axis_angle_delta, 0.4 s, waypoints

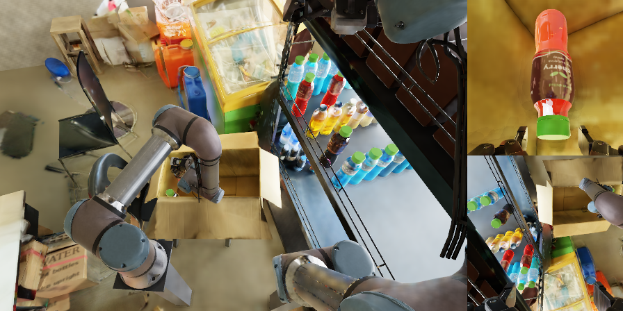R 334 -126 654, 50 -3 -86, 1 100 -2, 87. L 612 370 -341, 37 64 -67, -88 47 -4, 61. Camera -173 18 932, 57 1 -82, 6 -100 3

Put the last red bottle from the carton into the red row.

right position: 0.0 0.0 0.0; gripper: 8.7
left position: 0.7 1.1 -1.9; rotation: -0.13 0.64 -0.76 0.1; gripper: 2.1
